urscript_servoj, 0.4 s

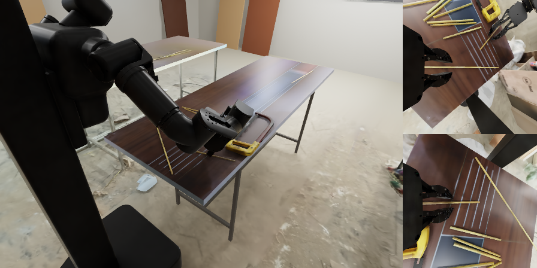R joints -12 -55 23 -88 10 -11 80, 346 -311 20, -13 42 -90, 95 30 0, 27. L joints -44 38 -64 -118 -13 35 -83, 318 16 113, -24 -37 -90, -84 54 0, 30. Camera -363 -824 714, 65 52 -56, 63 -78 0
servoj([-0.2009, -0.9631, 0.4096, -1.5335, 0.1798, -0.1994, 1.3947]) # right
rq_move(188) # right
servoj([-0.7724, 0.6672, -1.1126, -2.0629, -0.2274, 0.6173, -1.4436]) # left
rq_move(183) # left

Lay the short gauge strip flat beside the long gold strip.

servoj([-0.1906, -0.9623, 0.4098, -1.5339, 0.1828, -0.1971, 1.3831]) # right
rq_move(255) # right
rq_move(181) # left
